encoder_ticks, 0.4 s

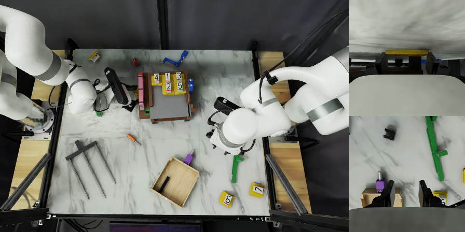R joints 25 -24 -33 1 57 -217, -148 -230 175, 0 0 -100, -49 -87 0, 37. L joints 11 13 -25 159 47 186, 130 105 19, 39 -78 -50, 90 45 0, 65. Camera -317 -66 991, 33 1 -94, 1 -100 0
2338,1776,1676,2054,2702,-417,37,2168,2192,1762,3852,2580,4166,65

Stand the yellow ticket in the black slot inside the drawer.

2338,1776,1676,2054,2702,-417,38,2148,2074,1847,3818,2552,4189,25
